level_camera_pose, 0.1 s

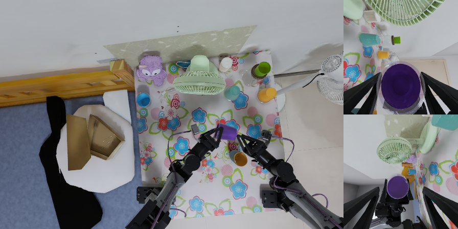R 233 853 -34, -72 7 69, 6 100 -4, 83. L 135 845 -3, 68 5 73, 7 -100 1, 77. Camera 1057, -7 99 7, 100 7 0
R558713242428507569506600496083 L534711249568505573507400501077

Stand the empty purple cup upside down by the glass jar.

R559710240428502570501600498084 L534710250568502573501400501075
